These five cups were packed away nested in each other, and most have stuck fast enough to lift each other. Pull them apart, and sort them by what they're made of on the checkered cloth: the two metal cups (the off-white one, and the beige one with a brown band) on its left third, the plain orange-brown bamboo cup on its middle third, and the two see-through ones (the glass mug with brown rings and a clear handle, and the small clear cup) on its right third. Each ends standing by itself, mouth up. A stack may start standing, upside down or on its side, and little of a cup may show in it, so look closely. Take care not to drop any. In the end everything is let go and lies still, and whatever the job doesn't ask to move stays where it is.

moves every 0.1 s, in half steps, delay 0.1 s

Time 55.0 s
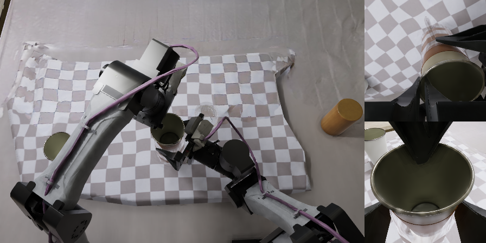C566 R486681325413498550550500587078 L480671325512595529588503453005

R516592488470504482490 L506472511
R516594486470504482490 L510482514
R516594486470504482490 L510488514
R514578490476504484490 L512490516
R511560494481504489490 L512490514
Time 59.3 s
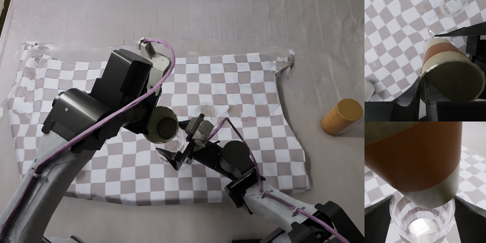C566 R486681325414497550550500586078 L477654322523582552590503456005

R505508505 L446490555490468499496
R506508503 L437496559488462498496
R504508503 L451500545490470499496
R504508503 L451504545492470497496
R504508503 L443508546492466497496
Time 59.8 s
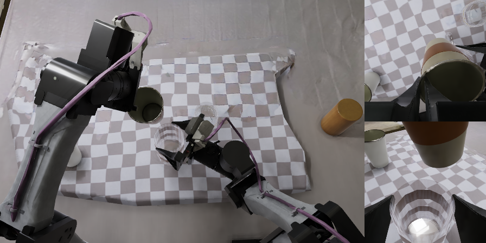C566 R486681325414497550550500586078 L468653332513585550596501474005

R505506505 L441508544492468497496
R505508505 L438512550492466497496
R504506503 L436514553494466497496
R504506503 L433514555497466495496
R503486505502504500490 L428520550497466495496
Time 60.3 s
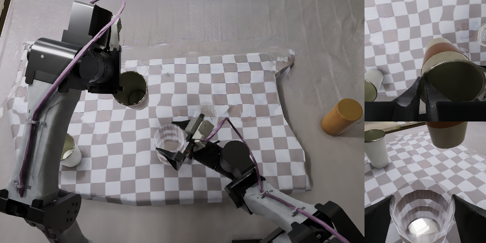C566 R486681325414497550550500586078 L456655344504587549600497497005

R503466507508504503490 L427522546494466497496
R503448508511504506490 L424522548496466497496
R501420508515502510490 L421528543494464497496
R501394508518502513490 L416534536492464497496
R501368510524502516490 L414534534492464497496
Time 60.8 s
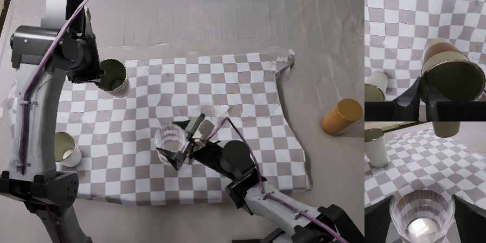C566 R487681325414499551551501586078 L443660353496589546598494519005

R506348517526504516490 L413536528492464497496
R505352519528504518490 L439526515494476499496
R511338524532506519490 L438528511492476499496
R515338524528506516490 L430534512490474499496
R512352518528504516490 L444532512492478499496
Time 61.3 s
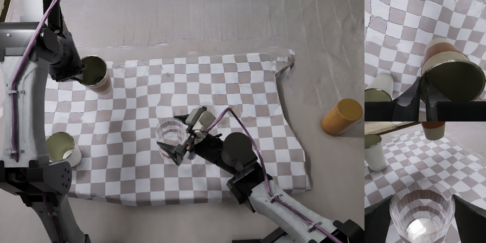C566 R488675328416502554554503584078 L430665357491591541593493536005

R521338521530508518490 L437538503488476498496
R518356515528506516490 L456524496492484501496
R529344522528508516490 L448536494488480500496
R520354515530506517490 L458534494488484500496
R529340520530508515490 L443550492482478499496
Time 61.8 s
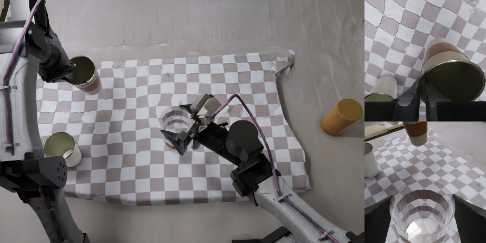C566 R492667333419502559559502581078 L422669358488592538588493547005

R519354509530504515490 L455546491484484500496
R516362502530502515490 L465536491486488500496
R525358510530506515490 L462540484486486500496
R545350525529512512490 L452550481482482499496
R540352520530510515490 L454546481482484499496
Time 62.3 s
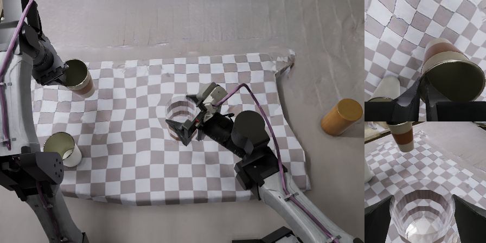C566 R497662337423504564564503577078 L417674358486594531584495554005

R542346520532510513490 L450546481484482500496
R525362506531504513490 L464540483486486500496
R540364518531508511490 L466548483486488498496
R550366530529512510490 L466550487488488500496
R563368542527516508490 L464554483488488500496
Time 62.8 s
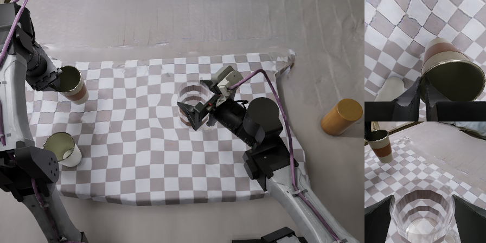C566 R506655344430501571571502570078 L411681357485596526580496560005

R542380528527510508490 L472538484490490501496
R540398530525508506490 L478530483492492501496
R545410535523510505490 L482526485496494501496
R560408549523514505490 L482534483494494501496
R543402535525510506490 L485518480496494501496
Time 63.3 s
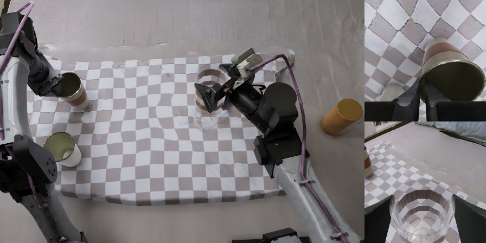C566 R516653353438502578578502562078 L409689358486597522578498562005

R542404532528510504490 L485504482
R545410535528510504490 L485500482
R560416547526512504490 L486504482
R545416537526508502490 L487506480
R542422532526508502490 L486506482
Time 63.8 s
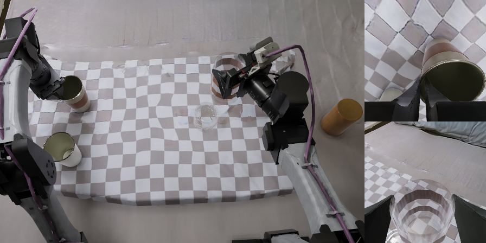C566 R529657363448503586586503551078 L409691357485596523578497563005

R543424535528506502490 L485508482496496501496
R554432542526510502490 L486510482496496501496
R544434533524506501490 L486510482494496501496
R540440530524506500490 L486512482494496501496
R542440530526506500490 L485514482494496501496
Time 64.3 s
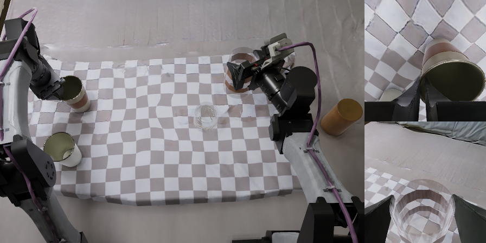C566 R539662370455502590590502544078 L409691357485596523578497563005

R551456536524508500490 L485516482494496501496
R538458528520504499490 L486516482494496501496
R535472521516504498490 L486516482494496501496
R534478519516502498490 L485518482494496501496
R538488520516504498490 L485520482492496501496
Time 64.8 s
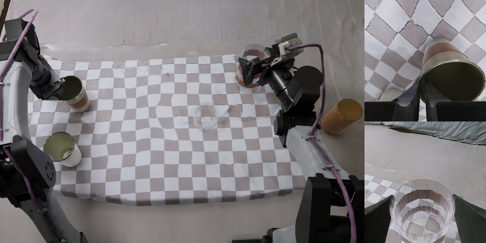C566 R547667376461500592592502539078 L409691357485596524578497563005

R536510517512504500490 L486512482492496501496
R531522513510502499490 L486506482492496501496
R517500509510500499490 L484504484492496501496
R509494505510498499490 L484504484494496501496
R501484504514496498490 L484506487494496501496
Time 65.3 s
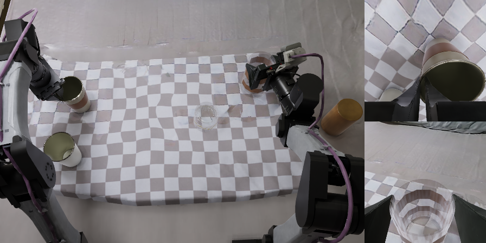C566 R554681379466503594594503534078 L409691357485596523578497563005

R501480504514496498490 L483506489496496501496
R502492502510496499490 L483506489496496501496
R502500500508498499490 L483506489496496501496
R502504500 L483506489496496501496
R502506500 L483506489496496501496
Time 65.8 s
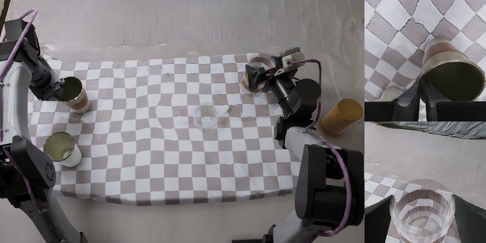C566 R554681379466497594594500534078 L409691357485596523578497563005

R500508500 L487506490
R500512500 L493506491
R500514500 L497504492
R500516500 L499506492
R500518500 L499506492
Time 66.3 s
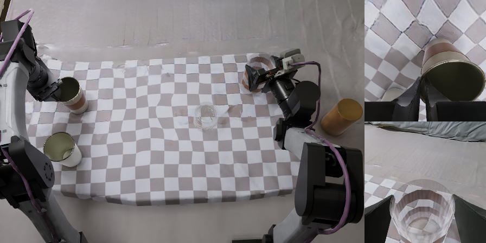C566 R554681379466495594594500534078 L407691356485596523577497564005

R500512500 L499504492
R500506500 L497506492
R500504500 L499506492
L499504492
R500504498 L499504492
L497506493
L499506494
L499506492
L499506492
L499506492
L499506492
L499506492
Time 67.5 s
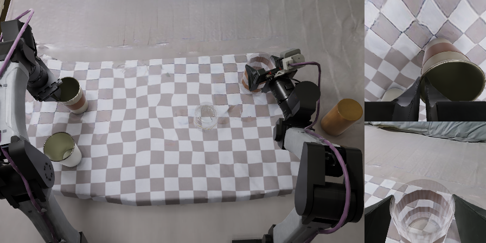C566 R554681379465495594594500535078 L407691356485596523577497564005

L499506492
L499506494
L499504494
L499504494
L499504494
L499504494
L499504494
L499504494
L499504494
L499504494
L499504494
L499504494
R500500500498500500514 L498502498496500501524
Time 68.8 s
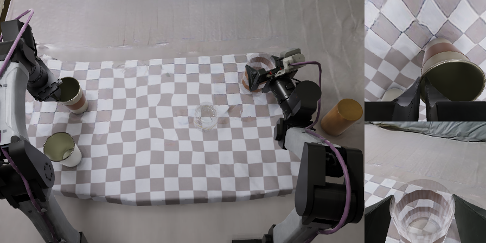C566 R554681379465495593594500535078 L407691356485596523577497564005

R500500500498500500510 L500500500496500501524
R500500500500500500509 L499498506498500502518
R495474505510498501500 L500498516
R497470493510498501500 L499488518
R503468482510498501500 L501478518506502499500
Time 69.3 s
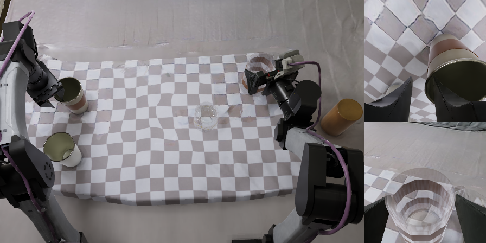C566 R555686378465502594594501535086 L407692354484597518576501564028

R510462459512498502500 L501464518506502499500
R514444443516498502500 L501456518508502499500
R515426440520498501500 L499460518508502499500
R513418441522496501500 L500466516508502499500
R505426452520496501500 L509474524508506501540
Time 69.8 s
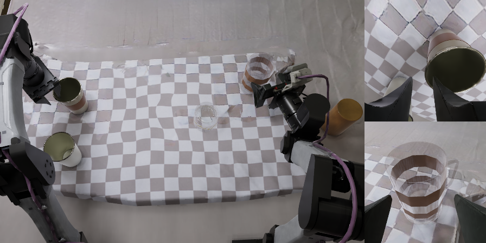C566 R561687367467504594594503533086 L407685353484597518576501564028

R501436464518494501500 L518476531510510501540
R493442481516494500500 L537474540514518502540
R491448491514496500500 L556468547518526503520
R488450496514496500500 L580468550522534503512
R490450499516498500500 L589470552524538503500
